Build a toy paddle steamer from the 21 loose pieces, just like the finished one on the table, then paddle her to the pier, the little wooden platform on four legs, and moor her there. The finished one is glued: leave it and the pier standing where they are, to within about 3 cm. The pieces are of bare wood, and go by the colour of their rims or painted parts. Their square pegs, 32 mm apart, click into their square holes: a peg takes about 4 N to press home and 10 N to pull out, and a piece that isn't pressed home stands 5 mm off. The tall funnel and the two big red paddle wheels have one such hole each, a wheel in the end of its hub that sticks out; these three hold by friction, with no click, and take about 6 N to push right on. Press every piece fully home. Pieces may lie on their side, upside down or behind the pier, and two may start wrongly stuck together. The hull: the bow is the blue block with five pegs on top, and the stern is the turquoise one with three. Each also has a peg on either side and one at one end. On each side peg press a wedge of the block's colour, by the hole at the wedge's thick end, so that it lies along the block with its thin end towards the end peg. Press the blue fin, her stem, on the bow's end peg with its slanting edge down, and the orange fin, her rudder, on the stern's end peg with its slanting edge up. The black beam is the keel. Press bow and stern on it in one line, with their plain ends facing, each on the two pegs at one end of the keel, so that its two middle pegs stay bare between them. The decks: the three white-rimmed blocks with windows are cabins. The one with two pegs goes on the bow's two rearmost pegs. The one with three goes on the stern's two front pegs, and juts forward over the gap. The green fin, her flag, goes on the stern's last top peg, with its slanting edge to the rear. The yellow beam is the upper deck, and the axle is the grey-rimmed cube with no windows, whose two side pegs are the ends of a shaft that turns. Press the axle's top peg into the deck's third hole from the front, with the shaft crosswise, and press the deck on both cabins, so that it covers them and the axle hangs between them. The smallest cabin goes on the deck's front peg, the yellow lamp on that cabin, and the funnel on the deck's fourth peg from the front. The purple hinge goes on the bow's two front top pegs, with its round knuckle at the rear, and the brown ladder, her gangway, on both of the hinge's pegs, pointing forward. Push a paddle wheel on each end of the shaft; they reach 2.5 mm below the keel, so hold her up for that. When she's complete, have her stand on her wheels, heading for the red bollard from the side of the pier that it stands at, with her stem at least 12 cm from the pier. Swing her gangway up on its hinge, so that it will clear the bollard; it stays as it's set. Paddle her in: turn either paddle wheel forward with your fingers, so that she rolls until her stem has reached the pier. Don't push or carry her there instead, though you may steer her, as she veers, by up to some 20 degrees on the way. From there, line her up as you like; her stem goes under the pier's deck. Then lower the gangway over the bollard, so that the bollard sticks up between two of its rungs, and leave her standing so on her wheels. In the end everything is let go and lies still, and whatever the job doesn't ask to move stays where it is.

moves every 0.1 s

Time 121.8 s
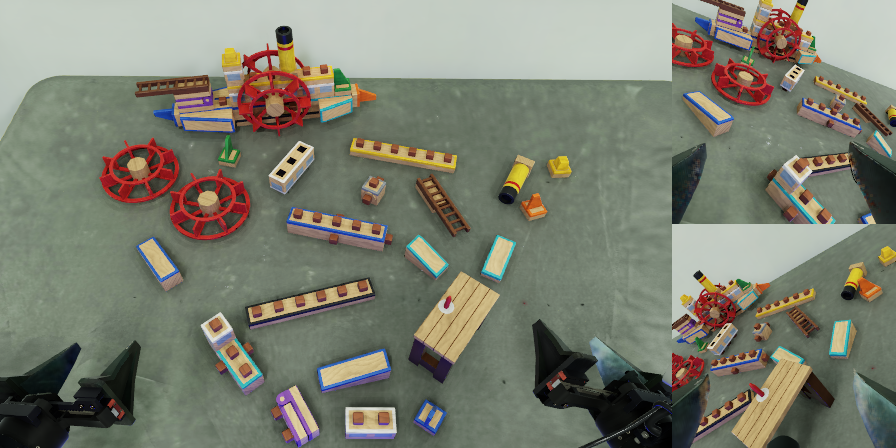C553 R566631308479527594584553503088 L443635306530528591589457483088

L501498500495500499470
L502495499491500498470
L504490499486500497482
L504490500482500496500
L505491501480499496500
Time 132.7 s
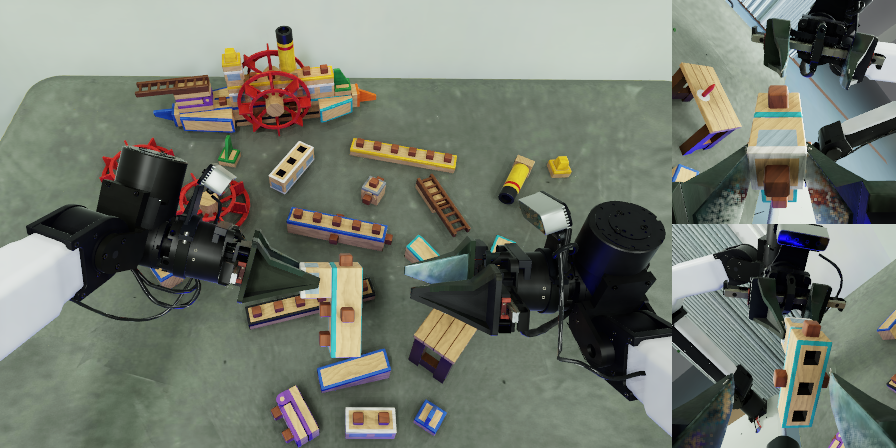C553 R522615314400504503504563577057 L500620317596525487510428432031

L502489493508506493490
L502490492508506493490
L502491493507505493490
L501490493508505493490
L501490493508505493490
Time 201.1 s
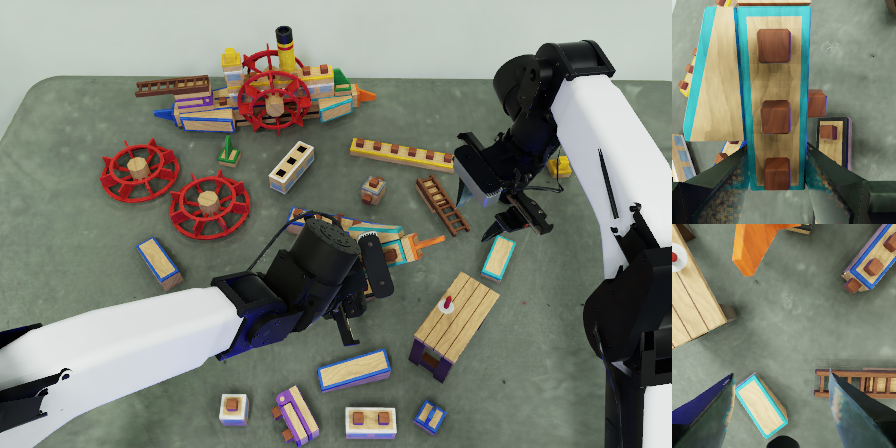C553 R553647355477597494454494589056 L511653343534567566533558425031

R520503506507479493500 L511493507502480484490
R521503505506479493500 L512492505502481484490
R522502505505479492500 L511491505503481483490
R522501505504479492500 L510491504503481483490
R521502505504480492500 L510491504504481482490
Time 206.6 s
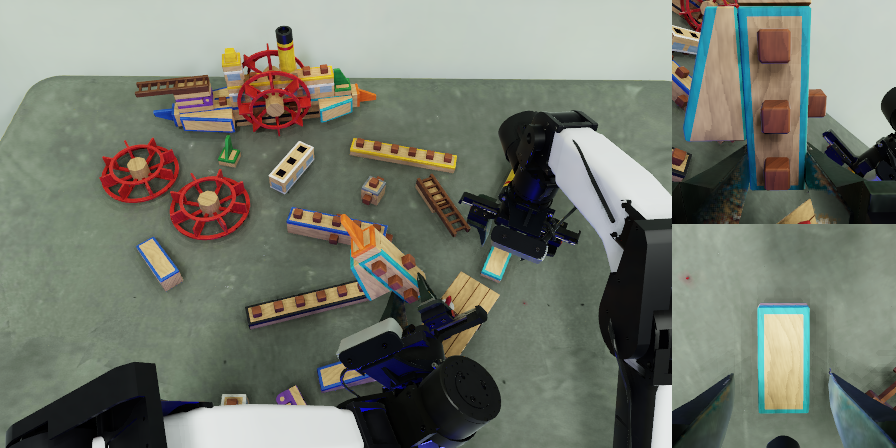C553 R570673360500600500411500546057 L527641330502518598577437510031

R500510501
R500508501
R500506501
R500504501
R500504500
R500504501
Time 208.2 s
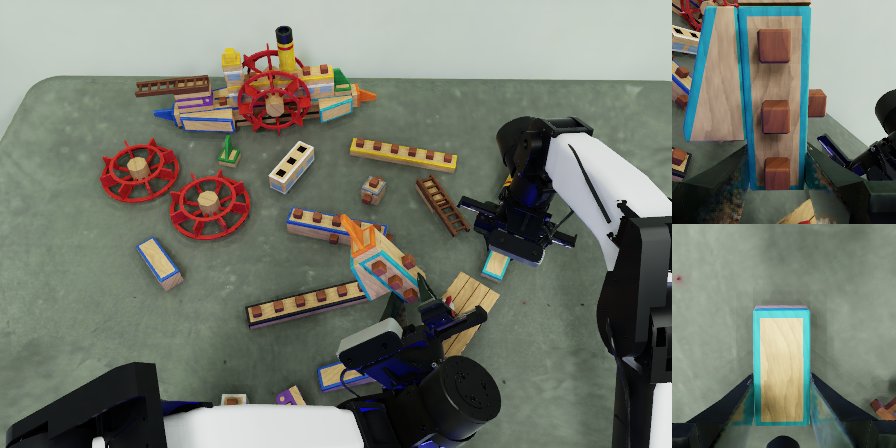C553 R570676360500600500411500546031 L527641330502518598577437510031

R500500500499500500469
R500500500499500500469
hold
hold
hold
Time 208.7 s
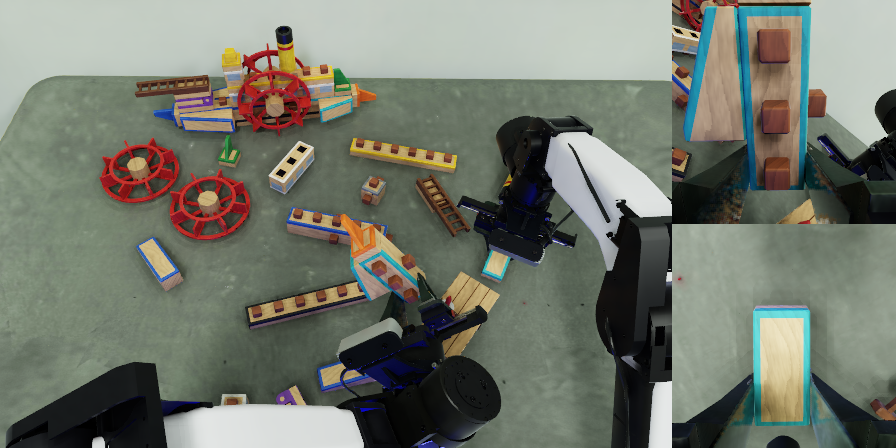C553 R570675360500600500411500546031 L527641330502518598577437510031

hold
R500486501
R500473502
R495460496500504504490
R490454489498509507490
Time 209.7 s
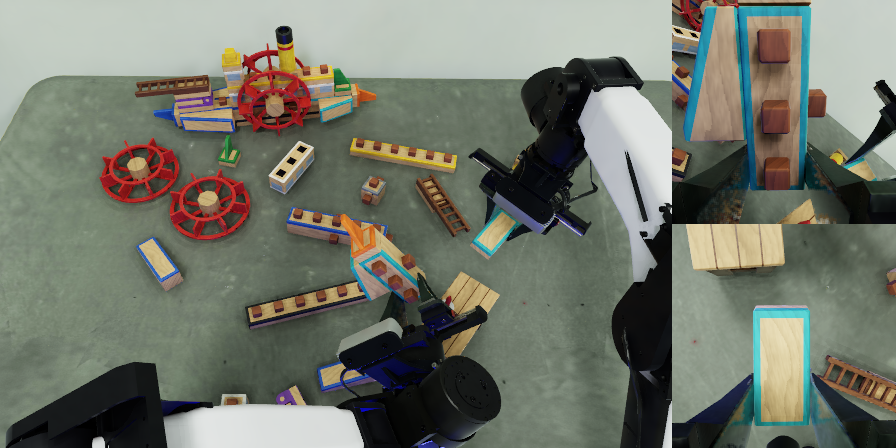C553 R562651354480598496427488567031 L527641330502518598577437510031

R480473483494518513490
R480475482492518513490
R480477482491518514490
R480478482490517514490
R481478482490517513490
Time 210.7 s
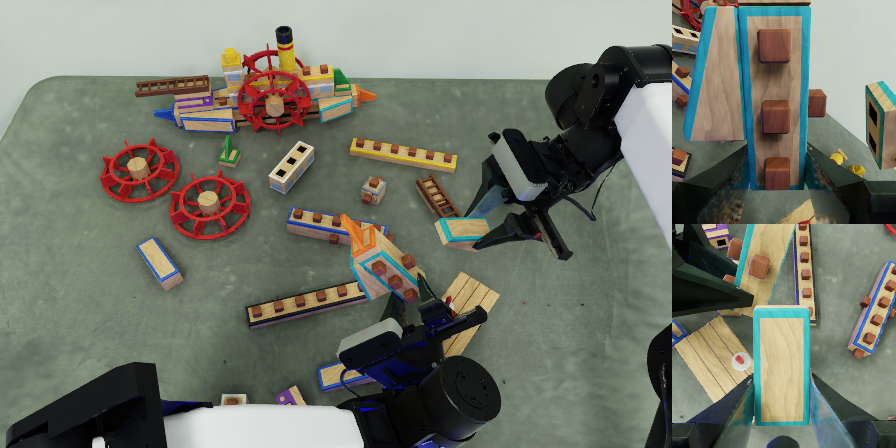C553 R545631338441580490478496598031 L527641330502518598577437510031

R483482485487515513490
R483483487487514512490
R483484488487512511490
R483488490490510509490
R483492491492508508490
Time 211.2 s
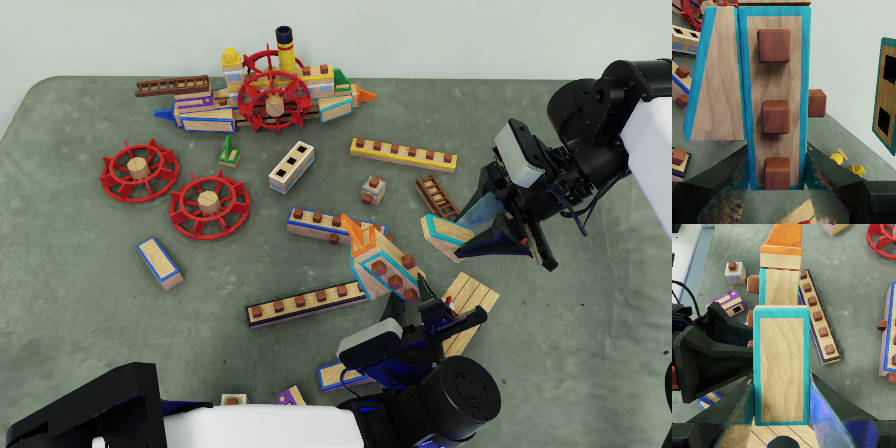C553 R538626332428568487496515599031 L527641330502518598577437510031

R488494496496505506490
R490498499499502504490
R490500499500501502490
R491500499
R492499500
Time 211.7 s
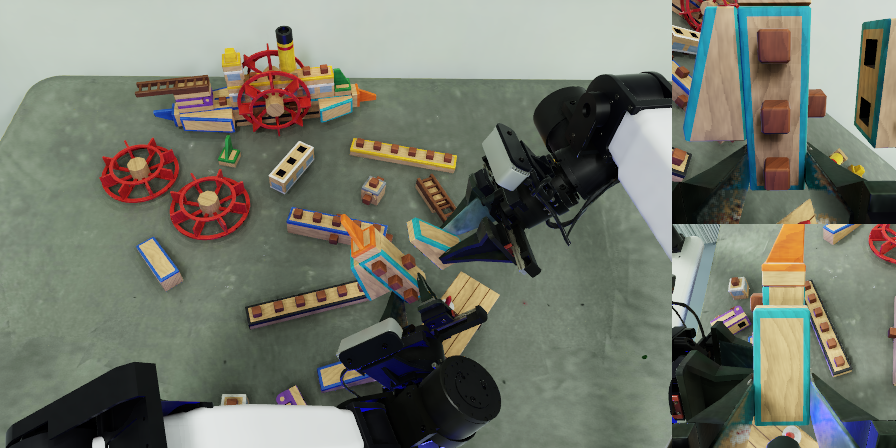C553 R534627331426566487499519598031 L527641330502518598577437510031

R493500500
R493500499
R493500499
R492500500502500502490
R494499500
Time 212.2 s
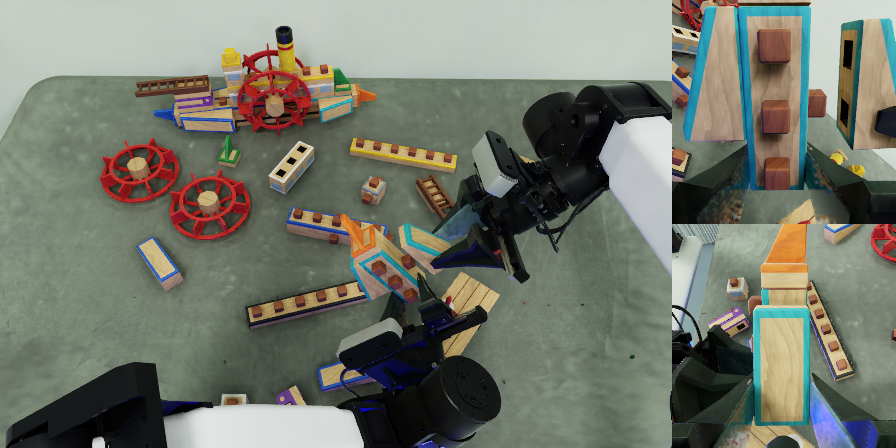C553 R532629330426566487500519598031 L527641330502518598577437510031

R496497501
R497496501
R498496500
R498496500
R497496500
R498497501
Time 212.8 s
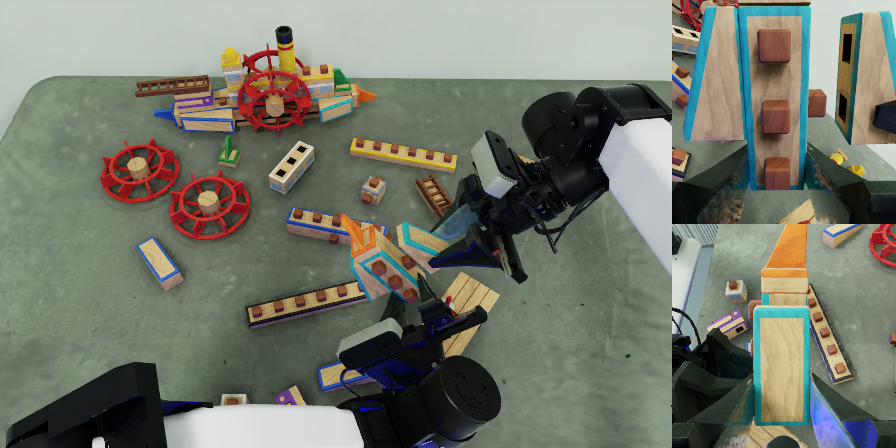C553 R531628330425565488499518598031 L527641330502518598577437510031

R499498500
hold
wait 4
R498502501500501501490
R497503501499502501490
R496503501
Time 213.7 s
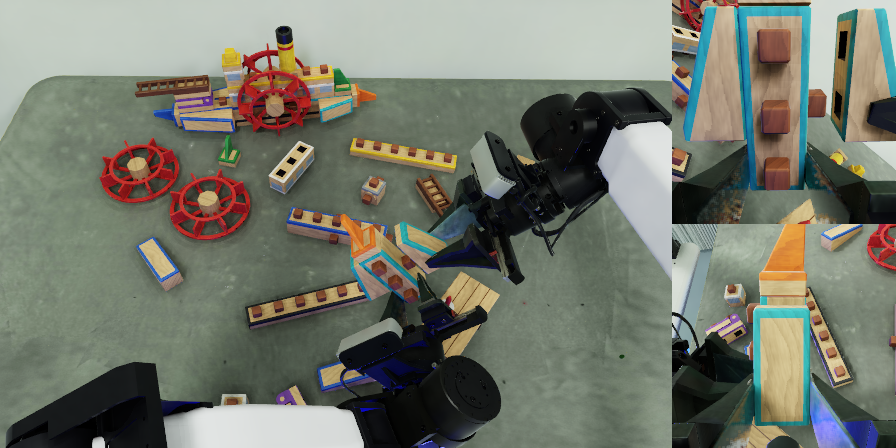C553 R530629330424564489500518598031 L527641330502518598577437510031

R496503500
R496503500
R496503500
R495503500
R495503500
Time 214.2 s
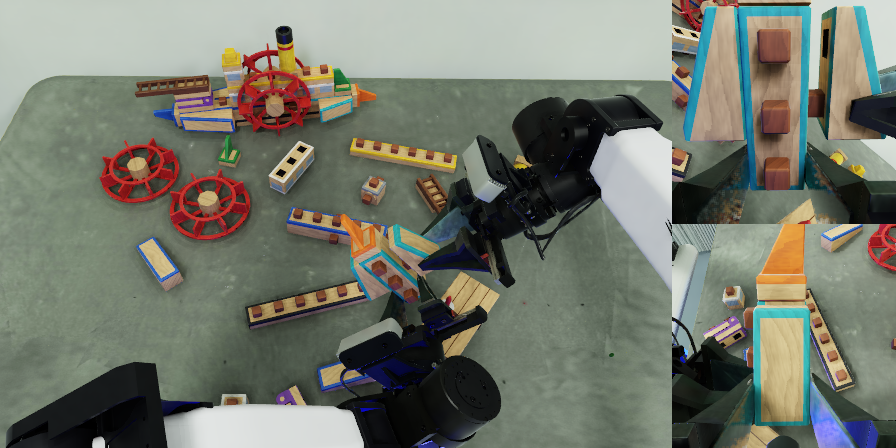C553 R529630330424564489501518598031 L527641330502518598577437510031

R497503500
hold
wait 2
R497504499500498500490 L503497499500501499490
R494507497 L505494498501502497490
R494507497499499499490 L507493498501503497490
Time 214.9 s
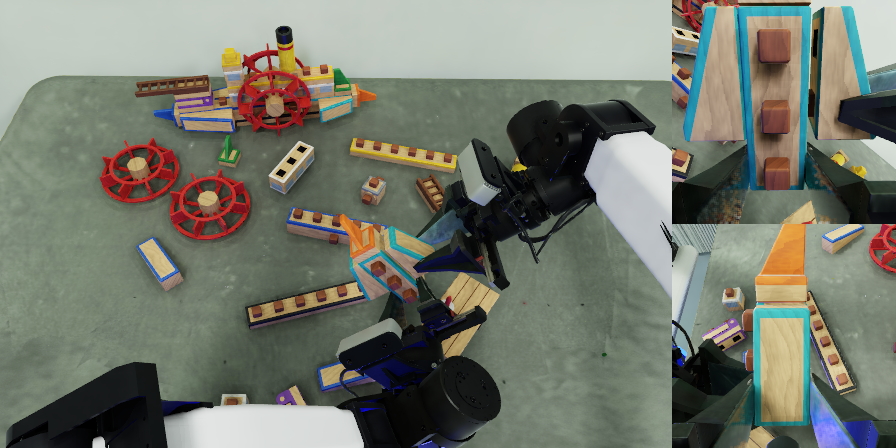C553 R528631330423563489500518598031 L527641330501518598577437511031

R495506497498501498490 L510491498501504496490
R497506497 L510490498501504496490
R498506497498499500490 L510491497500504496490
R498506498 L510491498500504496490
R498505497498498499490 L510491498500504496490
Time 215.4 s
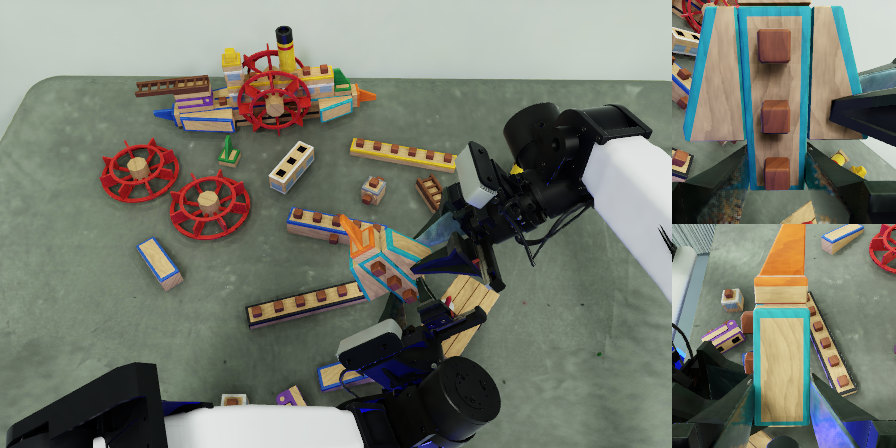C553 R527631330423563489501518598031 L527641330501518598577437510031

R498504497 L510490498501504495490
R498504497 L510490498501504495490
R498504498 L510490498501504495490
R498505498 L510491498501504496490
R499503499 L506495499500502497490
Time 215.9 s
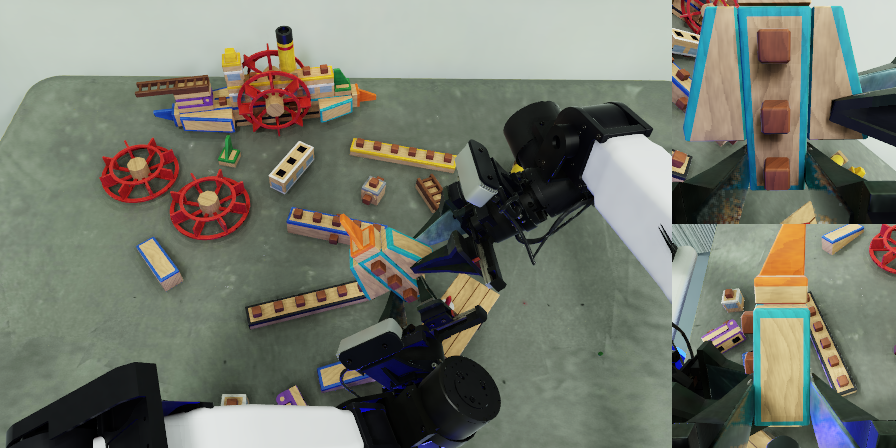C553 R527631330423563489500518598031 L527641330501517599577437510031

R501502499499500499490 L504498499500502498490
R501501499 L502500500500501499490
R502500500 L500502500500500500490
R503500501500500499490 L498505500499499501490
R503499501 L497505501
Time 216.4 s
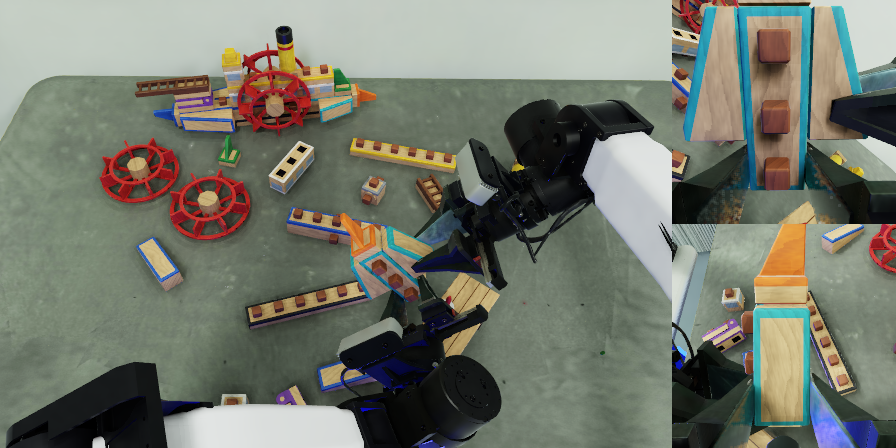C553 R527631330424564489501518598031 L527640330501517598577436510031

R501501500 L497504500
R500502500 L498503500500500501490
R500502500 L498503500
L498503500
L498503500
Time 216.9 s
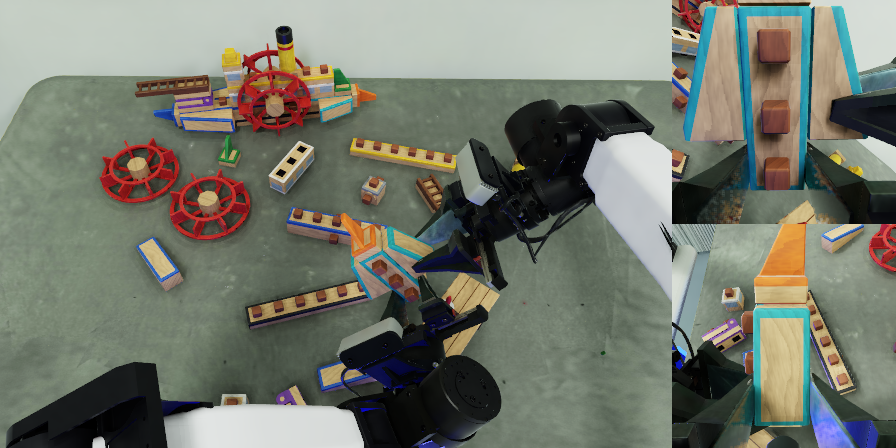C553 R527631330424564489501518598031 L528640330502517598576436510031

L498503500
L498503500
L498502500
L498502500
L498502500
L498501500
L499501500
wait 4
R500500500500500500515
R500500500500500500516
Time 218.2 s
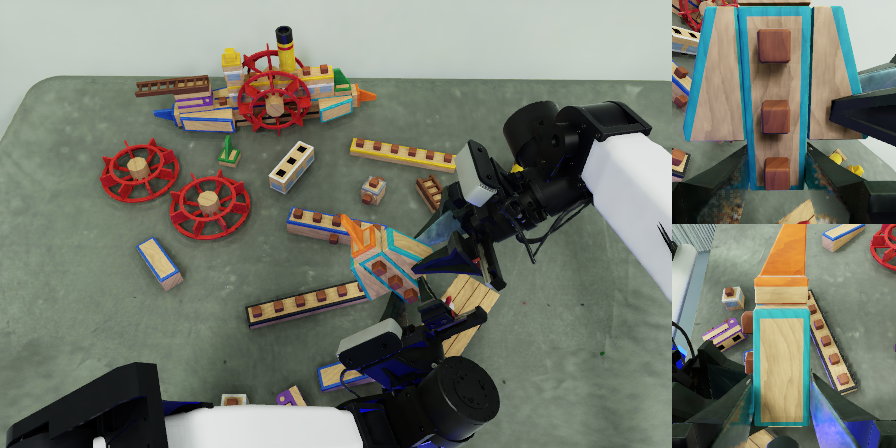C553 R527631330424564488500518598038 L528641330503518598577436509031

R500500500500500500513
R501498501 L497501501
R501498501 L496501502
R501498501 L496500502
R501498501 L497500501
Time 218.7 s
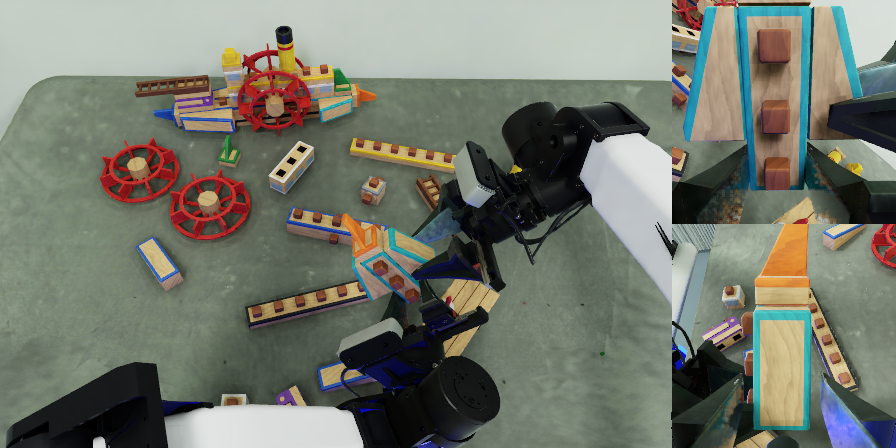C553 R527632330424564488501519598045 L528641330503518598577437509031

R507494500
R514489499
R523486497501501501500
R527485495501502501500
R531487494502504503500 L496500502496502498490
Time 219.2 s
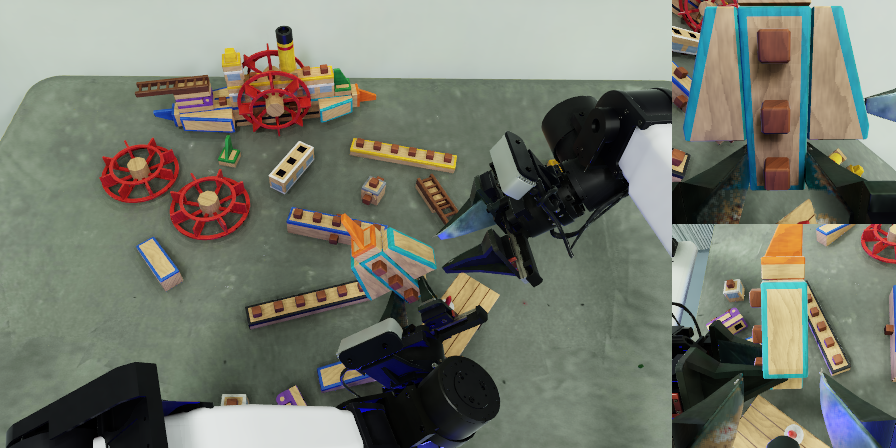C553 R537627330424564492504517598045 L527641330502518598577437510031

R532489494503506504500 L492500504492504496490
R532494493503508505500 L485500512487503493490
R531496492504509505500 L479502519483501491490
R529498491505510505500 L475505522482498491490
R527499491506510505500 L475505522483496491490
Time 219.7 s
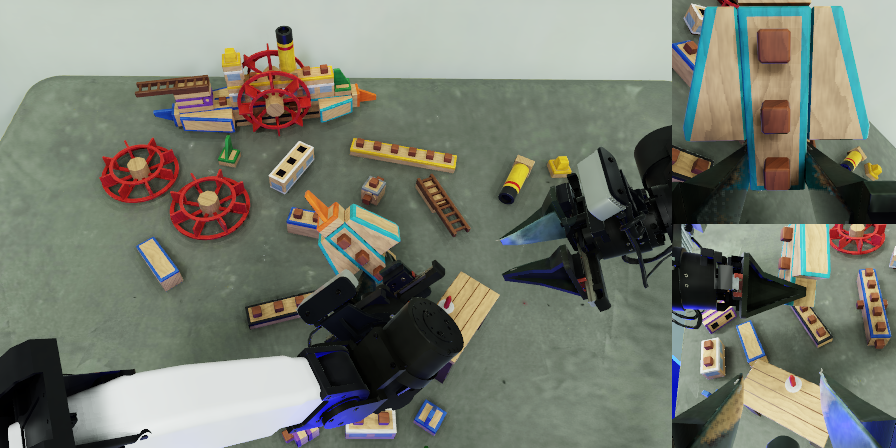C553 R553625326420560508518512598045 L517642338504539592571434524031

R523500492506509505500 L476507519483494490490
R520501492505508504500 L475507517482493490490
R516501492505507503500 L477509513482492490490
R515501493505507503500 L480510510482491489490
R512501493505506503500 L482512506482491489490
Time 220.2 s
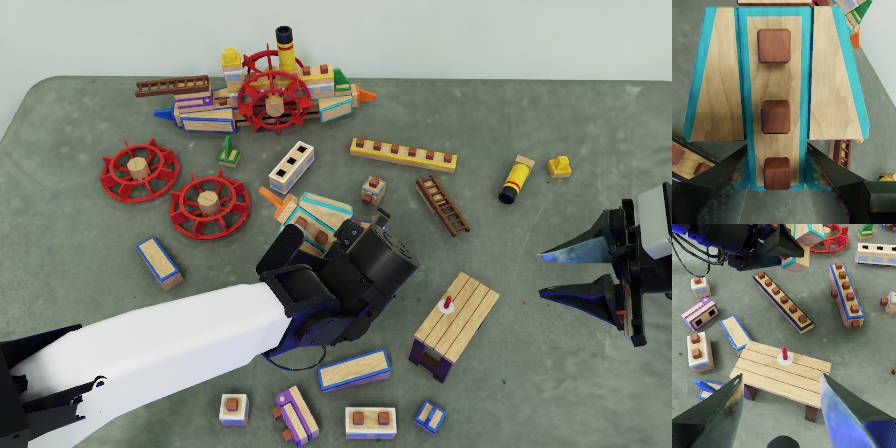C553 R562627322420555523531506595045 L506645346500562578557435551031

R511501493504505503500 L483513504482490490490
R509500494504505502500 L484515501482489491490
R508500494504505502500 L485515499483489491490
R507500495504504502500 L486514497483488491490
R506501496503504502500 L487512496483487492490
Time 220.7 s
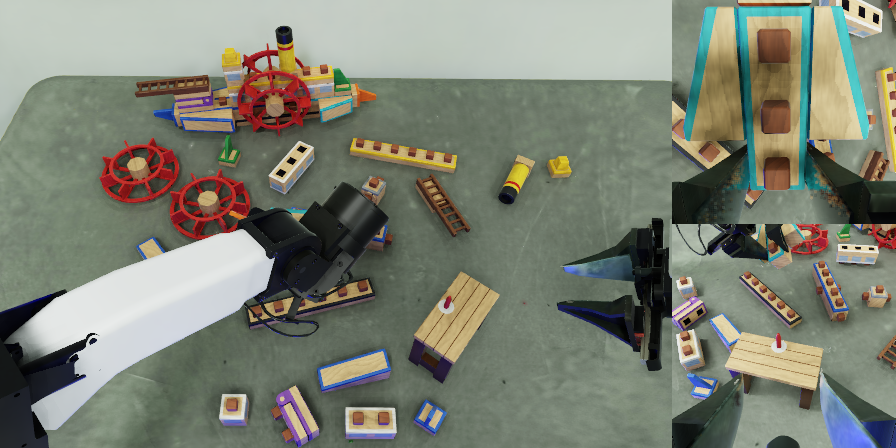C553 R567628319421552532539502592045 L498651347498581559537446576031

R505501496503503501500 L487511494483487492490
R504500496503503501500 L487511492483486492490
R502499497 L487510491484486493490
L488509490484485493490
R498498500 L488508489484485494490
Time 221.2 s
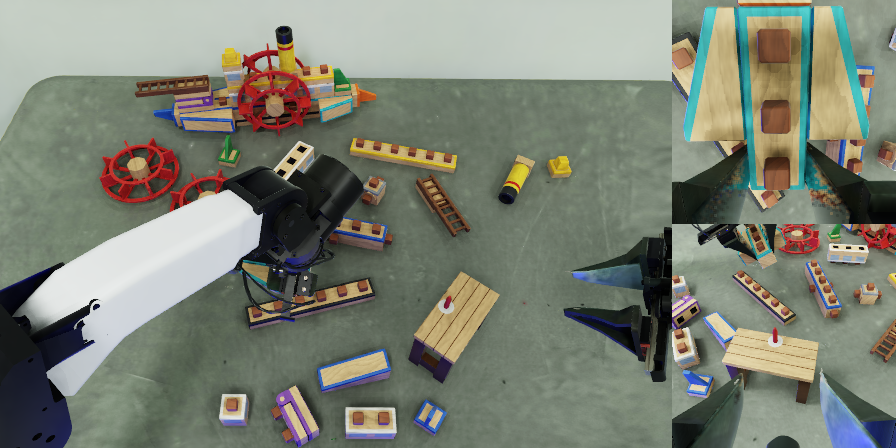C553 R569628318422551536542500591045 L492655344497593537514464592031

R498499500 L488507488483484494490
R498499500 L488507487483484494490
L488506486484484495490
L488506485484484495490
L490506485484483496490
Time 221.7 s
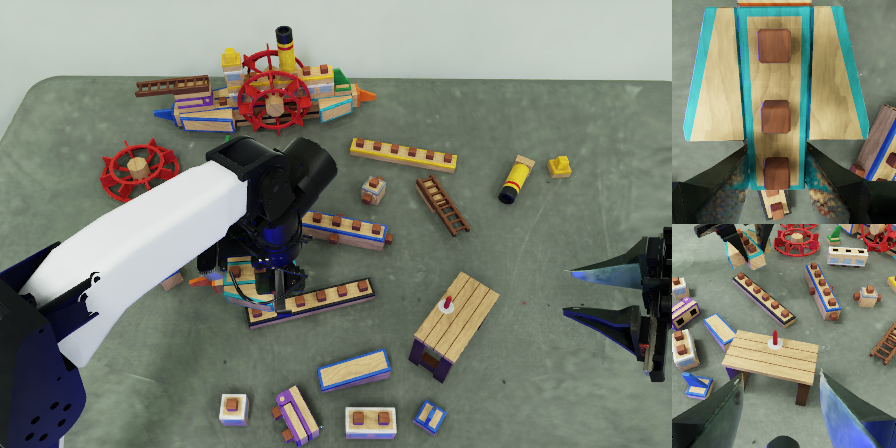C553 R568628318422551536541499591045 L487657340499599514489486598031

L491508486485484496490
L492511486487486497490
L496508490491491498490
L499509493495496500490
L500510494496498500490
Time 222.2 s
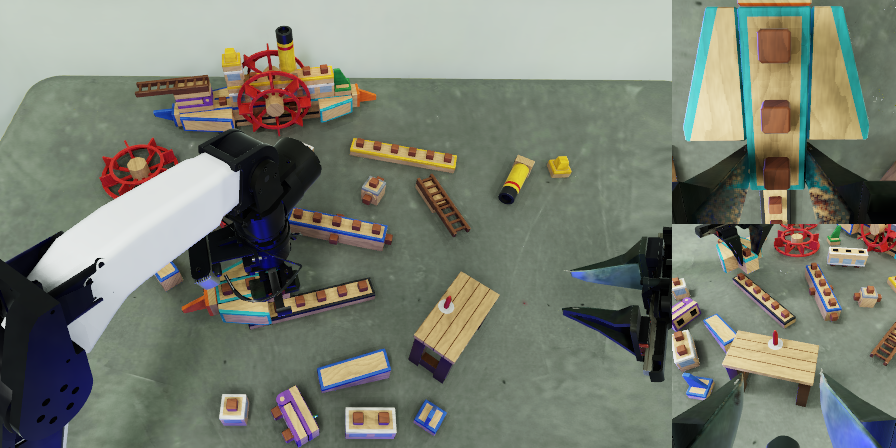C553 R568628318422550536541500591045 L484661338501600503475498597031

L500509495497498500490
L500508495
L500508496
L500507496
L500508496
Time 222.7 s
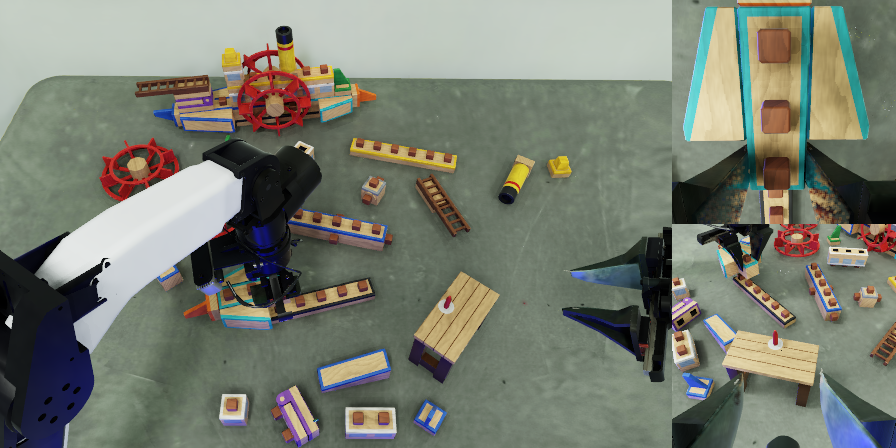C553 R568628318422550536541500591045 L484664337501600502475498597031

L499509496
L500506496
L500503496
L500502496
L499502496
L500502496
L500502496
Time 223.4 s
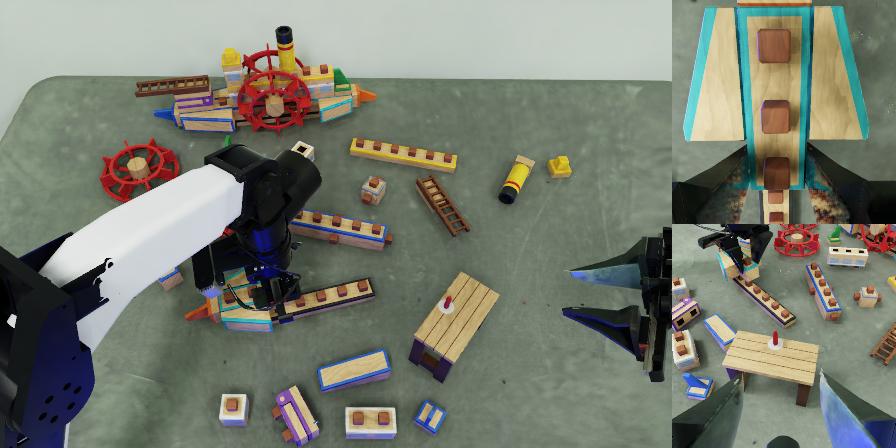C553 R568628318422550536541500591045 L484665337501600502474498597031

L499502496
L499501497
L499501498
hold
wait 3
L500503500
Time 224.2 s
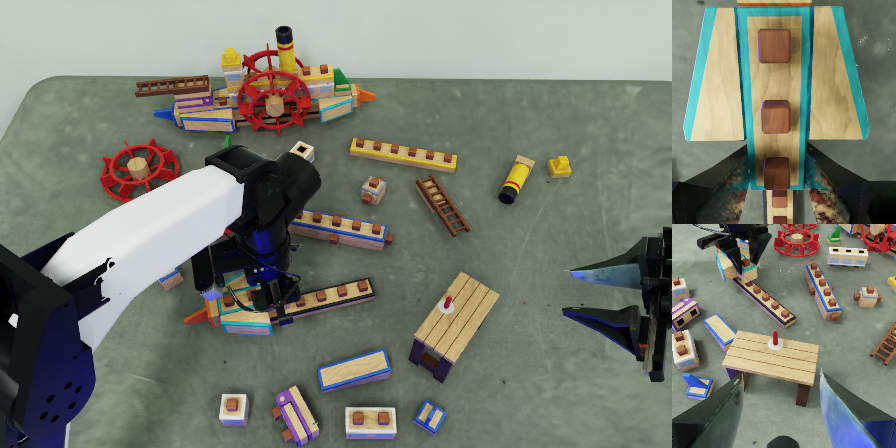C553 R568628318422550536541500591045 L484666336501600500474500596031

L500506500
L500506501
L501506501
L501505502
L501505502
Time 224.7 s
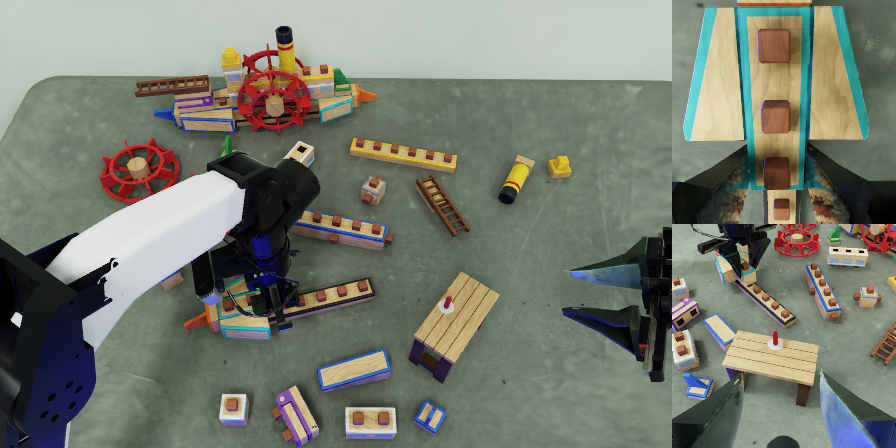C553 R568628318422550536541500591045 L484668336501600500473501596031

L502506502
L502505502
L501505502
L501505502
L501505502
L501505502
L502505502
L502505502
L501505502
L501505502
L501505502
L501505502
L501505502
L501505502
L502501502
L502497502
L502496502
L502495503
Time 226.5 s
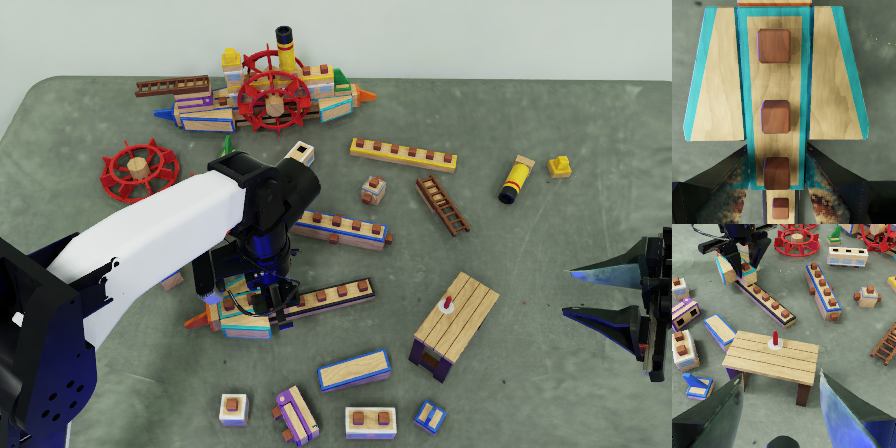C553 R568628318422550536541500591045 L484668336501600500473500596031

L502496502
L501497501
L501499500
L501499501
L501501501
L501502501
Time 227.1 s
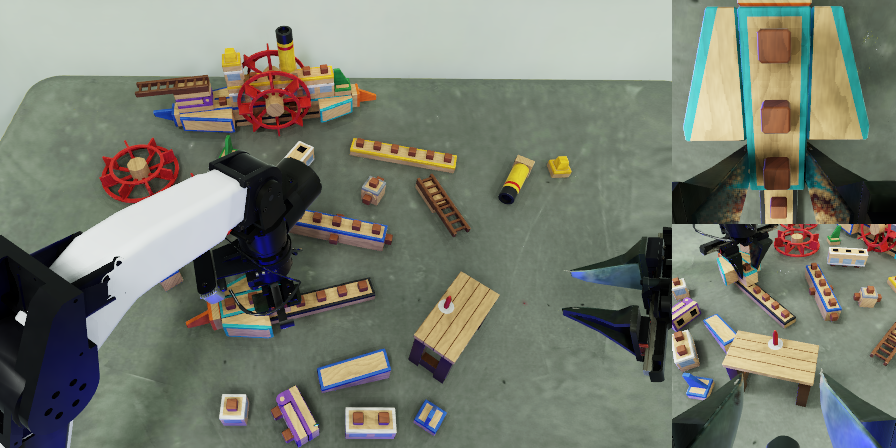C553 R568628318422550536541500591045 L484668337501600500473500596031

L501503501
L501503500
hold
hold
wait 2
L500505499
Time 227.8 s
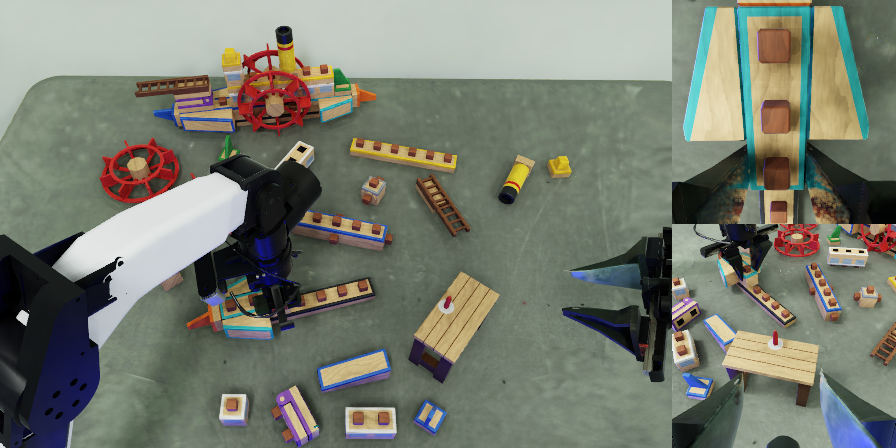C553 R568628318422550536541500591045 L484670336501600500473500596031

L499510498500501501490
L499510498
L499510498498500501490
L499511497497500501490
L499509497497500501490
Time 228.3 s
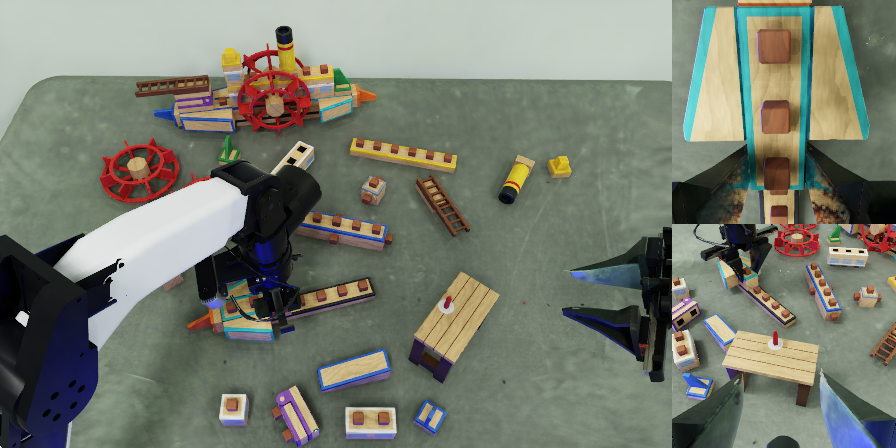C553 R568628318422550536541500591045 L484671336501600501474499596031

L498509497
L499509497
L499509497
L498509497
L499509497
L499506498
L500502499499500500490
L500501500
L500499500500500500490
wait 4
L500486501
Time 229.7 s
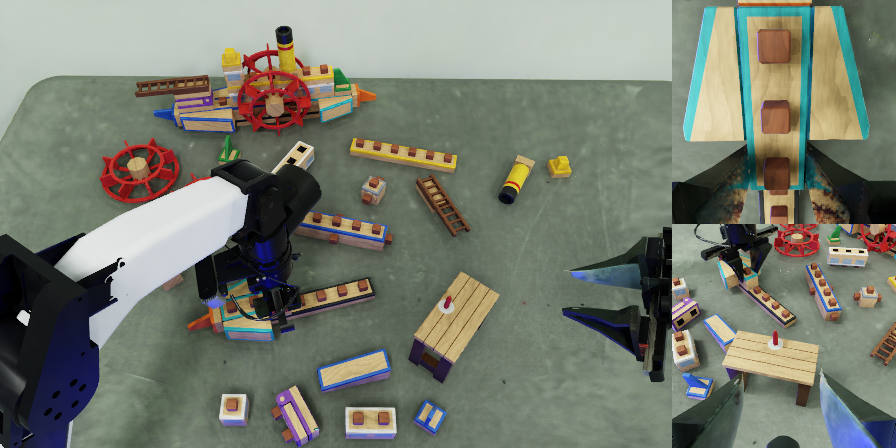C553 R568628318422550536541500591045 L484670336501600500474500596031

L501473502
L499461499501507500490
L495458494500513500490
L492464491500519501490
L492471491501522500490
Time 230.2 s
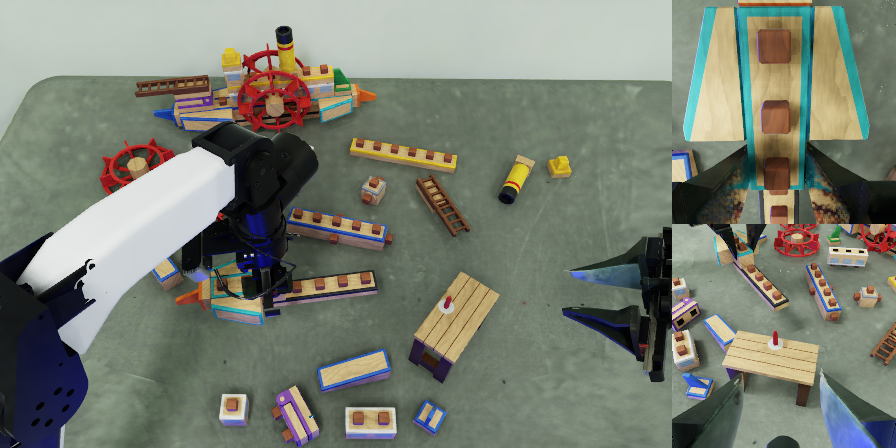C553 R568628318422550536541500591045 L484657336501600501486500599031

L492478492501524500490
L492480493501524500490
L492482493501524500490
L492482493501524500490
L492484494501524500490
